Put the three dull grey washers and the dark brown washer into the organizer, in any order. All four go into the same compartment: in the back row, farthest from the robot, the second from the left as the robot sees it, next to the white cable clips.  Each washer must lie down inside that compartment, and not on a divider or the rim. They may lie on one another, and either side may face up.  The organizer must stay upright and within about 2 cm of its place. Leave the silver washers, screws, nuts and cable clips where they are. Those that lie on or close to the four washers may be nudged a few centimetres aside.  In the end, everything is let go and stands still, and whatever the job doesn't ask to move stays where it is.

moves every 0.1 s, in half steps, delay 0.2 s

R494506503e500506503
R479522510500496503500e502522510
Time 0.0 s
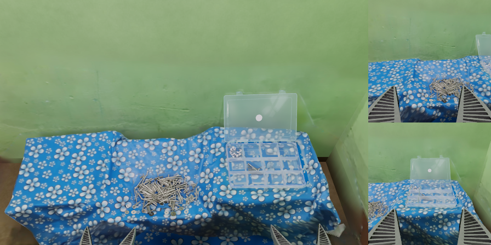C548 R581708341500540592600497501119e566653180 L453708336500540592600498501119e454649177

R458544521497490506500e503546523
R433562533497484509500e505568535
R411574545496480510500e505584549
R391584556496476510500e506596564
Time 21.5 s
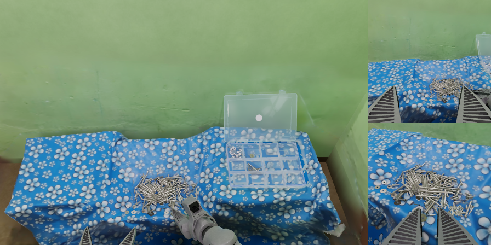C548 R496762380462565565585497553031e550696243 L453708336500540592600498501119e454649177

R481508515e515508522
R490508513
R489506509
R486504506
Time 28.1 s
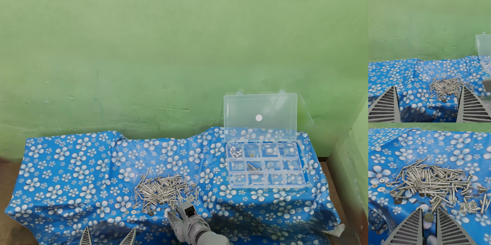C548 R491771382460564566587502550025e555698247 L453708336500540592600498501119e454649177

R503506494
R503506494
R501506496
R501506496
R503506494499500499484
R503508494499500499484
R501506496499500499494
R501506496
R501506496
R501506496
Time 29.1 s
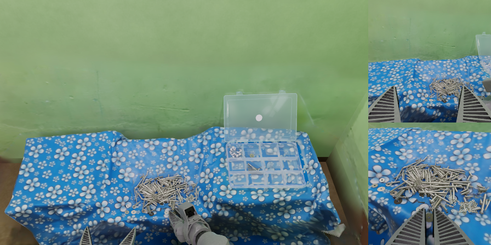C548 R491771381461564566587502550014e555698247 L453708336500540592600498501119e454649177

R501506496497500500505
R501506496
R501506496
R501506496
R501506496
R501506496
R513470498
R521434501
R543422522501504499500
R562434537500506497500
R567450542500506497500
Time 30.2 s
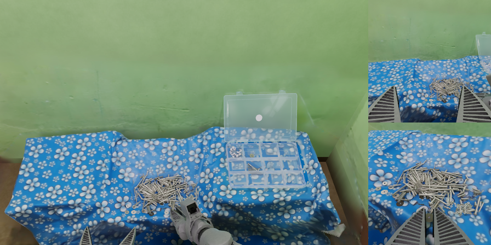C548 R494764381461565565587503550014e556699247 L453708336500540592600498501119e454649177

R562454545503506497500
R550466537
R548466537501506499500
R556464540499506499500
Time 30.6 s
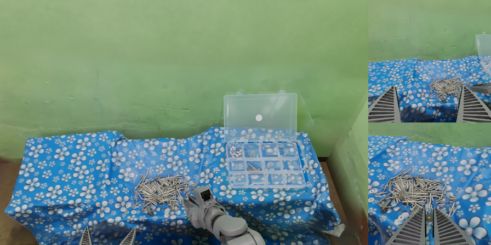C548 R506756387464566566589502546014e558700251 L453708336500540592600498501119e454649177

R546464536500504500500
R545464537501504499500
R548464537500506500500
R546464536
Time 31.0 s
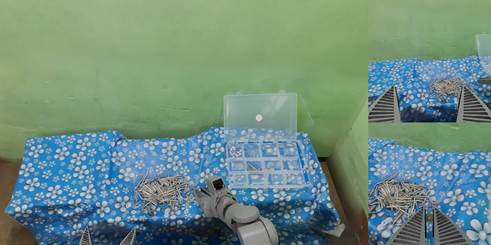C548 R517751394468568566590500543014e561700258 L453708336500540592600498501119e454649177

R543464536501504499500
R550464540500504497500
R545466537500504500500
R546472539500504500500e507494537
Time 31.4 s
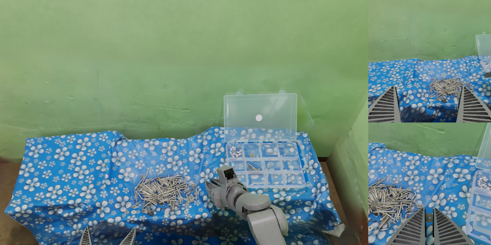C548 R527746400471569567592500540014e563700264 L453708336500540592600498501119e454649177

R551476543500506500500
R549478541501506499500
R546482541501504499500
R555488547500506497500
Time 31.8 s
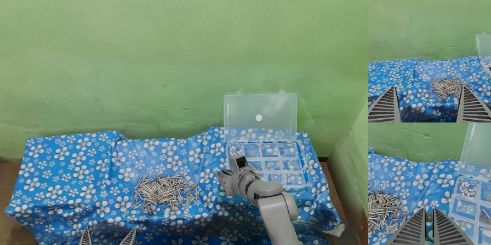C548 R536743407473569567593500537014e565699271 L453708336500540592600498501119e454649177

R548488543
R543488544500504500500
R549490550
R542486546500504500500
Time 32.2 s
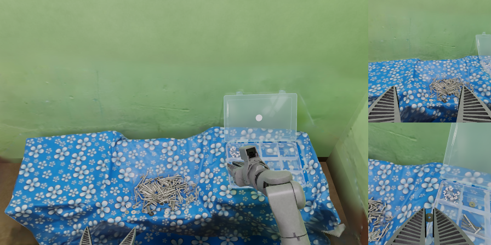C548 R547741415478570568594498533014e569698280 L453708336500540592600498501119e454649177

R545486546
R548488548500504500500
R546488544e504484537
R542488546501504499500e498482537
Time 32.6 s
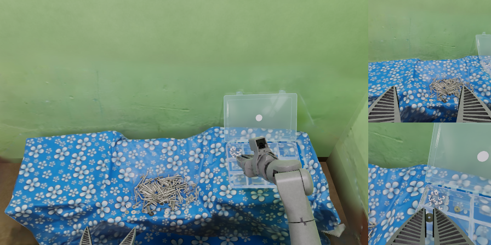C548 R557741424480571567595498531014e572695288 L453708336500540592600498501119e454649177

R546492553501506499500
R541490547501506499500
R531514543
R525538543
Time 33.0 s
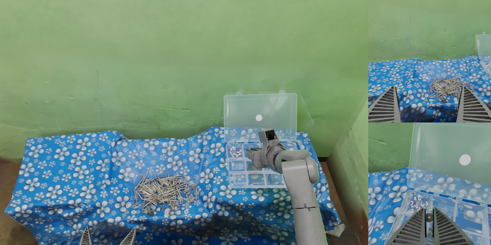C548 R566741432483572567596497528014e573691295 L453708336500540592600498501119e454649177

R515534531
R499526521
R493528519
R492524514
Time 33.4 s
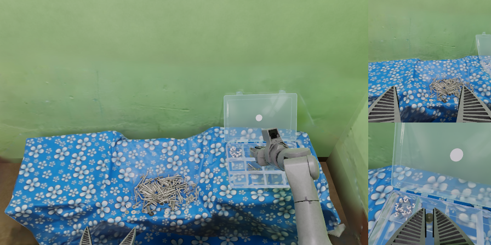C548 R571749438484572568596496527014e573689299 L453708336500540592600498501119e454649177

R492514514
R493504510501500501514
R493498507501500501509
R498452496
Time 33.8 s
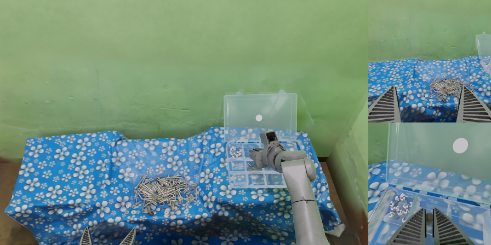C548 R571754440484572568596496527014e572688300 L453708336500540592600498501119e454649177

R502410483
R508390474501500501514
R513394466501500499514
R511436480501502499507
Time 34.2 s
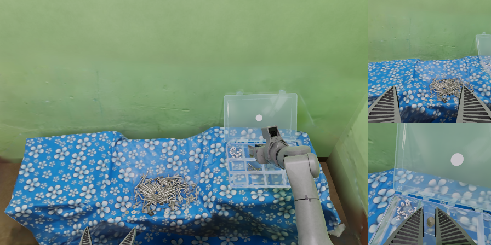C548 R570743438483572568596497527025e574688300 L453708336500540592600498501119e454649177

R507480496
hold
R501496501
R501496501
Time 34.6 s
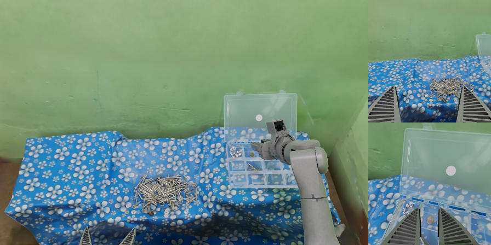C548 R572733434484572568596497526034e576689299 L453708336500540592600498501119e454649177

R501496501
R501496501
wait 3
R477502484500498500496
R451506467501496501500
R447512463
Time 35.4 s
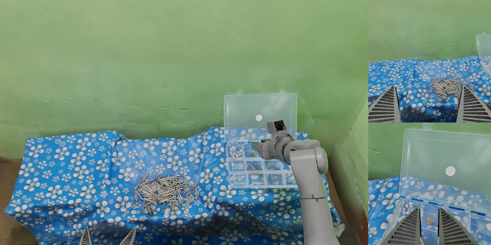C548 R571733434484571568596497526034e576689298 L453708336500540592600498501119e454649177

R447514460500494500500
R440512459500494500500
R448512464500496503500
R447512463500496503500
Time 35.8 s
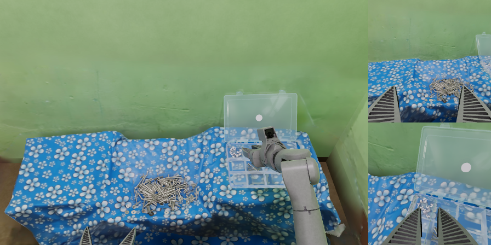C548 R561734427482571568596497529031e572693292 L453708336500540592600498501119e454649177

R442514459500494500500
R447512463
R450512463500496503500e462508461
R442512459e457508456
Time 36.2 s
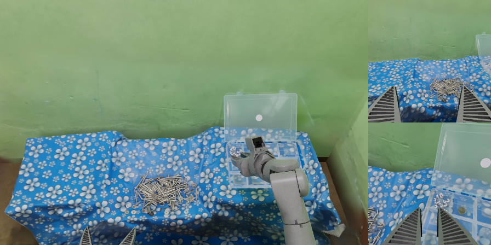C548 R550736419479570568595498532031e568696285 L453708336500540592600498501119e454649177

R435510460500494503500
R443508462501494501500
R444510460
R447510466501496501500
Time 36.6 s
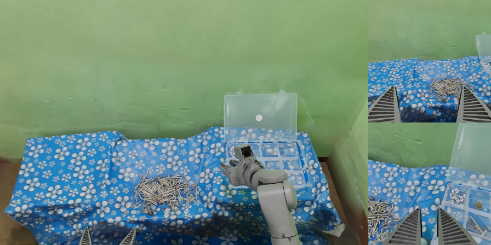C548 R540738412476570567594498535031e562697277 L453708336500540592600498501119e454649177

R447510466500494503500
R443510462
R447508466501496501500e464496457
R445512467503494503500e464494457
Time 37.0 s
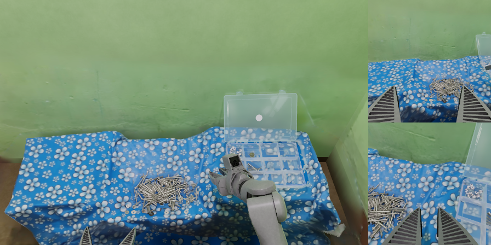C548 R529740404474570567593499537031e557698270 L453708336500540592600498501119e454649177

R433514463502494504500
R440514465
R444514469501496501500
R438518469501494501500
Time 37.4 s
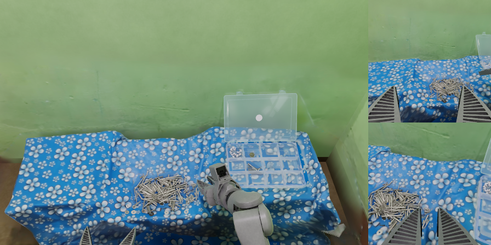C548 R518743398471569567592500540031e551697261 L453708336500540592600498501119e454649177

R447518472
R446524473499496501500
R439526472501494501500
R443522473
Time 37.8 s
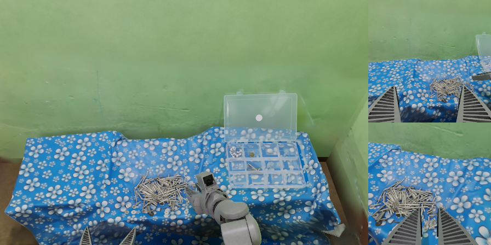C548 R508746392469568567591500542031e547696255 L453708336500540592600498501119e454649177

R441526472499496501500
R436528472500494503500e501500487
R440524476500494503500e510504490
R447530477
